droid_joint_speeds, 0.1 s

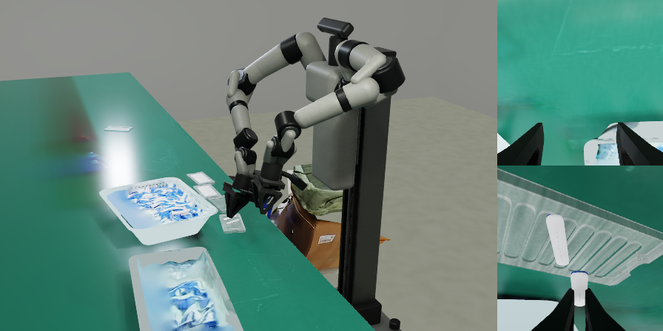R joints -57 24 -90 -102 -75 -10 -55, 378 70 43, 42 15 -89, -30 95 2, 7. L joints -70 78 -80 -112 -73 -44 -26, 357 294 160, 26 -1 -97, 7 100 1, 47. Camera 885 1717 839, -31 -89 -34, -95 33 0

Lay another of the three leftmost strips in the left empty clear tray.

[0.02, -0.04, -0.01, 0.02, -0.01, 0.01, -0.01, 0.98, 0.00, 0.00, 0.00, 0.00, 0.00, 0.00, 0.00, 0.47]
